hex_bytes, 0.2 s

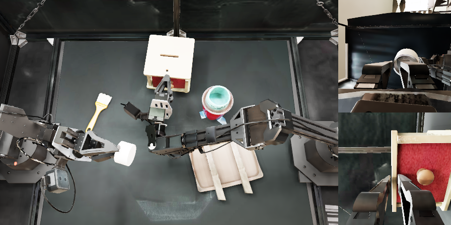R -22 854 412, 11 2 99, 0 100 -2, 10. L -124 629 138, 90 -31 -29, 30 95 -7, 7. Camera 959, -2 94 33, 100 2 0

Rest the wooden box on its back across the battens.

8046CB8565CB7FF809FFF800800800800800800FFF
